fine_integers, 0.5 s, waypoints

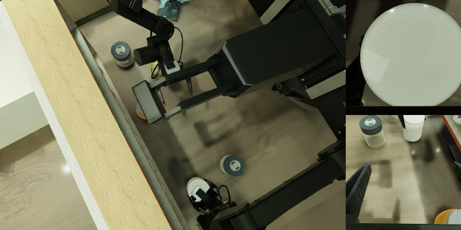R 272 -62 275, 13 92 -37, 99 -14 1, 100. L 353 298 75, 21 -52 -83, -93 -37 0, 91. Camera 382 118 1055, -8 -16 -98, -89 46 0
27249,-6150,27542,-16012,-13977,-10961,9988,35282,29782,7526,22564,-15342,6882,9139

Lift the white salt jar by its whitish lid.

27257,-6148,27561,-16006,-13976,-10968,10080,34750,27847,9407,22350,-15635,6593,6922
